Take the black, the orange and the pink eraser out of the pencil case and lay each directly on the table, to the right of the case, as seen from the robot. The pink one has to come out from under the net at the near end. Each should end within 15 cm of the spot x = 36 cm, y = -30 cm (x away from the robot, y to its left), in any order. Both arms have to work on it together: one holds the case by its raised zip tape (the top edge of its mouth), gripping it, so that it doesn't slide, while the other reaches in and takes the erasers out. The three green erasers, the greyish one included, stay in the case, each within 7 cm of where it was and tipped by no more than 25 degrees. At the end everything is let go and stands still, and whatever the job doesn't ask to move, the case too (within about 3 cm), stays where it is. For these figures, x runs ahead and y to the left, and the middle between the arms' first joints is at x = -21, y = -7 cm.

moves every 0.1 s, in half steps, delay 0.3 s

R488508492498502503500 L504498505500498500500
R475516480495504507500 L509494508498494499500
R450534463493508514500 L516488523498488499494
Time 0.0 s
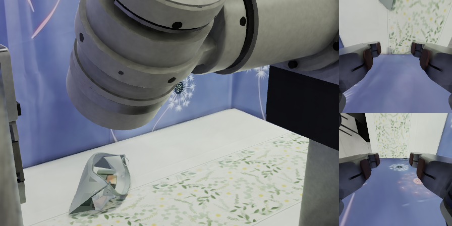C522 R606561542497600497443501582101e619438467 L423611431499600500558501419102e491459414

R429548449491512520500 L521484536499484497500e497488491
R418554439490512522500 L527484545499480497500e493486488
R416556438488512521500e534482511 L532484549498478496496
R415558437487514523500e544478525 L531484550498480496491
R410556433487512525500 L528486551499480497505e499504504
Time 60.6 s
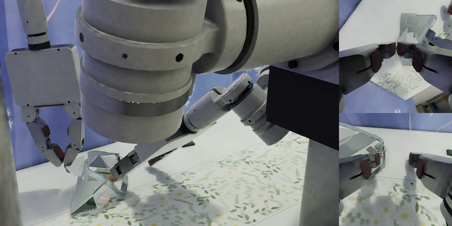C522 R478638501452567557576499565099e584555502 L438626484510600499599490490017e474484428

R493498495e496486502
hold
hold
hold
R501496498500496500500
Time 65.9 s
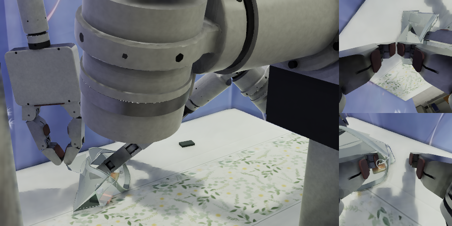C522 R465638510435568533544499590101e594537529 L438625485509600500599491490017e474484428

R501500503
R501500506
R502500511500504500500
R504500515e492482497
R505500513498508499500e485480490
R508498517499514497500
R508500510499516497500
R507500505498516496500
R507500500496516495500
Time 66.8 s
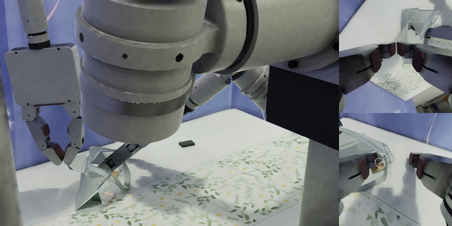C522 R466638512437569535549500587101e593535528 L438625485509600500599491490017e474484428

R508500496496516495500
R508500496496516495500e470482465
R508500496496516495500e472478464
R505498496498512496500
R503498495497508498500
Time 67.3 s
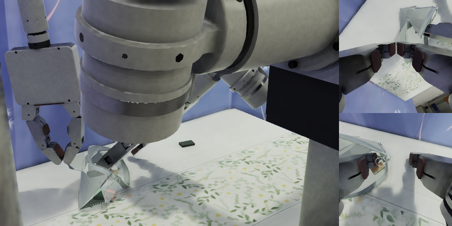C522 R468637514446572543562500579101e587534521 L438625485509600500599491490017e474484428

hold
hold
hold
hold
L504498501500500500515
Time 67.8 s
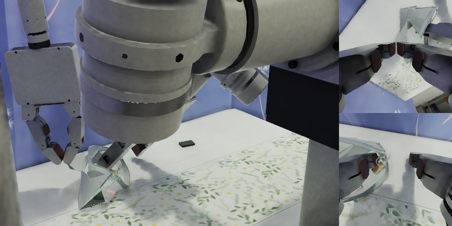C522 R469637513451575545568500573101e583532516 L438625485509600500599491490017e474484427

L509494501500500500515
L517496504501496498514
L520498509499494497507e523512509
L522500510499492497507e524518511
L519504511499492497500
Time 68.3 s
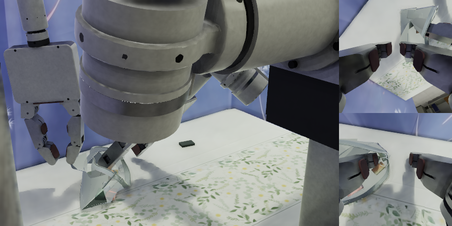C522 R469637513451575545568500573101e583532516 L438624485509600500599491491035e474483427

L516506511499490497500
L517506514499490497506
L511506512499494497500
L506504509499496497500
L504502505
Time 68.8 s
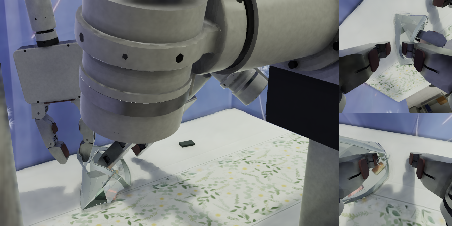C522 R469637514451575545568500573101e583532516 L444624488512599501599488498043e477484428

L503502502498500496495
L502500501498500496493
L500500500497500498509
hold
hold
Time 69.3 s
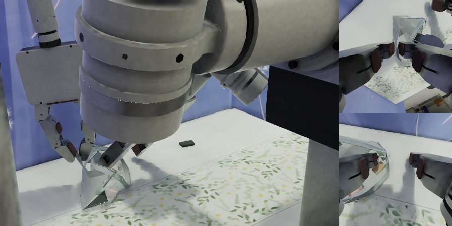C522 R469637514451575545568500573101e583532516 L445625489512599502599488501029e474483427

L500500500497500498508
hold
hold
L500500500497500498509
hold
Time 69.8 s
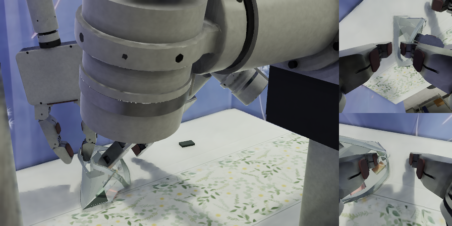C522 R469637514451575545568500573101e583532516 L446625489512599502599488501028e474483427

hold
L500500500497500498509
hold
hold
L500500500497500498509
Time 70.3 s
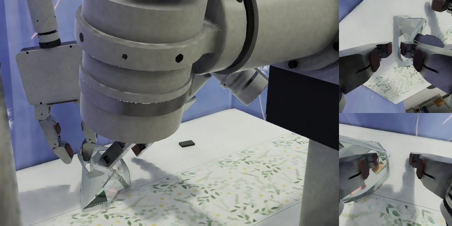C522 R469637514451575545568500573101e583532516 L445625489512599502599488501035e474483427

hold
hold
L500500500497500498508
hold
hold
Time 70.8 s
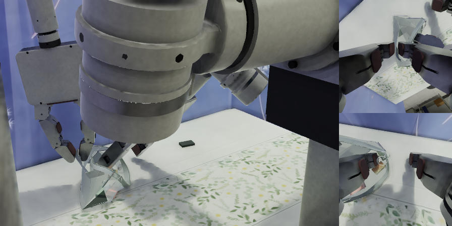C522 R469637514451575545568500573101e583532516 L445625489512599502599488501029e474483427

L500500500497500498508
hold
hold
L500500500497500498508
hold
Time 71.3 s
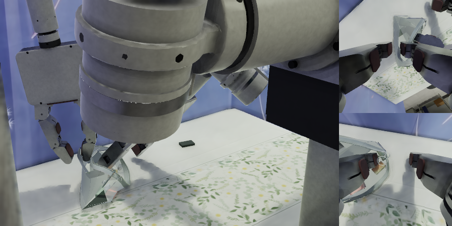C522 R469637514451575545568500573101e583532516 L445625489512599502599488501029e474483427

hold
L500500500497500498508
hold
hold
L500500500497500498509
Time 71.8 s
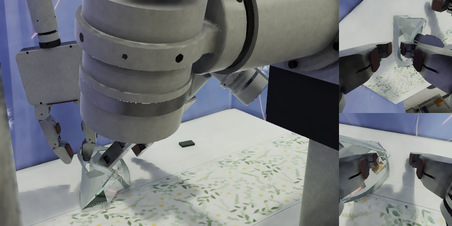C522 R469637514451575545568500573101e583532516 L445625489512599502599488501035e474483427

hold
hold
L500500500497500498509
hold
hold
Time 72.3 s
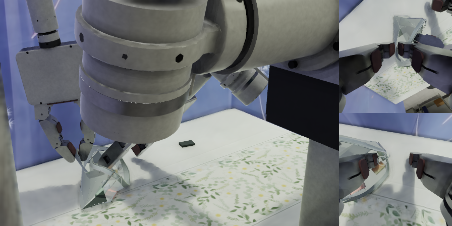C522 R469637514451575545568500573101e583532516 L445625489512599502599488501029e474483427

L500500500497500498509
hold
hold
L499500502497500498508
hold
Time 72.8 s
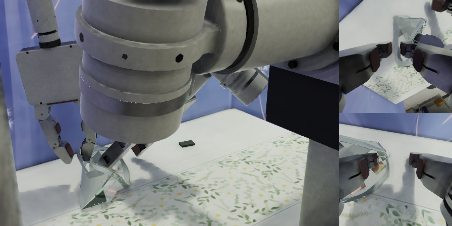C522 R469637514451575545568500573101e583532516 L445625489512599502599488501028e474483427

hold
hold
L500500500497500498495
hold
L500500500497500498506
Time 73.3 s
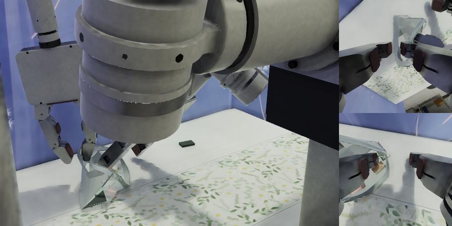C522 R469637514451575545568500573101e583532516 L445625489512599502599488501035e474483427

L500500500497500498506
hold
hold
L500500500497500498508
hold
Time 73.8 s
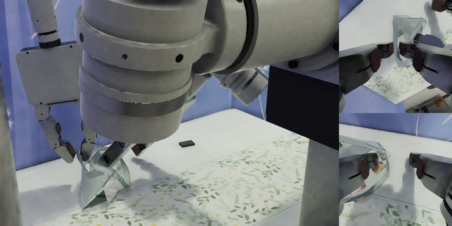C522 R469637514451574545568500573101e583532516 L446625489512599502599488501023e474483427

hold
hold
L500500500497500498507
hold
hold
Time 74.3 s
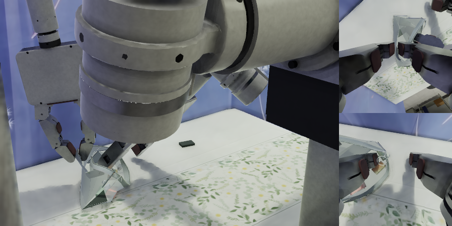C522 R469637514451574545568500573101e583532516 L446625489512599502599488501026e474483427

L500500500497500498505
L500500500497500498506
hold
hold
L500500500497500498507
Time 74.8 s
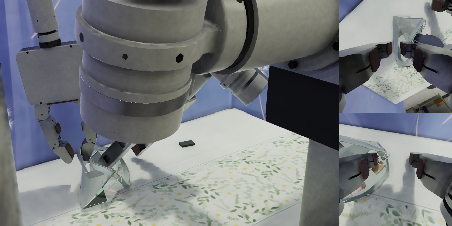C522 R469637514451574545568500573101e583532516 L446625489512599502599488501028e474483427

hold
hold
hold
L500500500497500498508
hold
